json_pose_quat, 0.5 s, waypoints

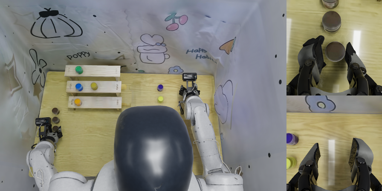R 524 -236 110, 76 -1 -64, 0 -100 1, 55. L 322 474 30, 70 6 -71, 9 -100 0, 35. Camera 28 10 1288, 36 -1 -93, -1 -100 0
{"right": {"position": [0.524, -0.236, 0.110], "rotation": [0.003, 0.907, 0.000, 0.421], "gripper": 0.055}, "left": {"position": [0.322, 0.474, 0.030], "rotation": [0.014, -0.924, -0.041, -0.379], "gripper": 0.035}}

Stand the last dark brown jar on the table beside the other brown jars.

{"right": {"rotation": [0.002, 0.907, 0.000, 0.421]}, "left": {"position": [0.324, 0.476, 0.023], "rotation": [0.018, -0.923, -0.040, -0.381], "gripper": 0.055}}
